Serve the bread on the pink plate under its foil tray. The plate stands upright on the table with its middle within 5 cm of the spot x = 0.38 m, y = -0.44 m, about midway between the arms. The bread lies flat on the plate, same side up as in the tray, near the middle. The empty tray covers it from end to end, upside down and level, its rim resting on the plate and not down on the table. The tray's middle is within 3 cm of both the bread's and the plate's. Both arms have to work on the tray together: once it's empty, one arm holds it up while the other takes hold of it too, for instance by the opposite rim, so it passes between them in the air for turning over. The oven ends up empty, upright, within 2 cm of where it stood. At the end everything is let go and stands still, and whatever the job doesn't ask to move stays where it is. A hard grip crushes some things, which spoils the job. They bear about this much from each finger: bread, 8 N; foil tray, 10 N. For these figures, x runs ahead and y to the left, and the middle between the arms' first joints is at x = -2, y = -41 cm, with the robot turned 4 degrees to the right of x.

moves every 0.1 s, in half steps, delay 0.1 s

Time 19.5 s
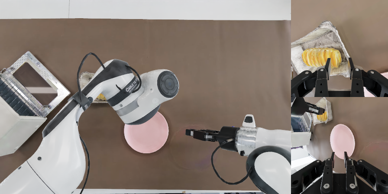C583 R541670235424564509564577497026e607576123 L480696278463592511581537455054e425599186

R550410471496506517500 L479494495488538492530
R550414471495506515500 L478496496488538492517
R544412471496506517500 L476496497488538492505
R540410472496506517500 L475494496488538492500
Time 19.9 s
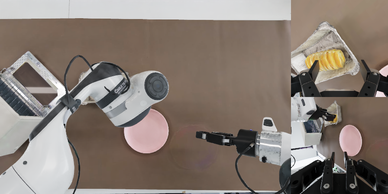C583 R546656234418555512555583496026e611578114 L477696278469594512573531439078e421596184

R535412473495506515500 L478494496490538492500
R525410477496504517500 L478494496490538492500
R515404481496504517500 L478494496490538492500
R506402486498504518500 L478494496490538492500
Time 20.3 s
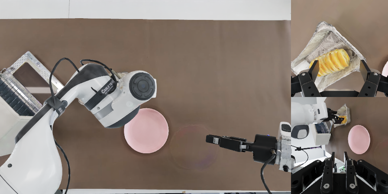C583 R548645232414549514549587496026e613580108 L474696278475596512564526428078e417593182

R500398492497506521500 L479492497490538492500
R496396493499506523500 L479492497490540492500
R496396493497506524500 L480492499490538492500
R495394494497506524500 L480492499489538491500
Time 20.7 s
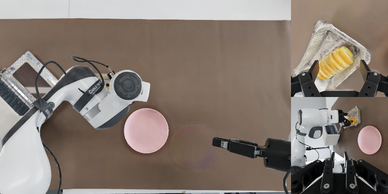C583 R547629232409538517538592497026e614582103 L470695278482598511549519415078e413590180

R493392493497504524500 L480492499489540491500
R493394493497504524500 L482492500490540492500
R490394492497504524500 L480492502490540492500
R490392492497504524500 L482492500490540492500
